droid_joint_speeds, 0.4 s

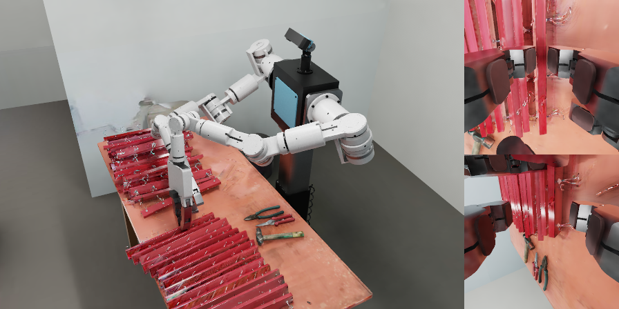R joints 156 -99 43 22 -84 73 3, 547 140 86, -12 83 -54, 5 -54 -84, 101. L joints -156 -114 154 -34 -35 101 -63, 624 186 42, 7 29 -95, 18 -95 -27, 28. Camera 871 1474 1298, -28 -78 -56, -94 34 0

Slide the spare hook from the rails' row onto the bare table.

[-0.01, -0.04, -0.01, -0.04, 0.00, -0.03, -0.02, 0.00, 0.05, -0.02, -0.12, -0.02, 0.16, 0.02, 0.02, 0.72]
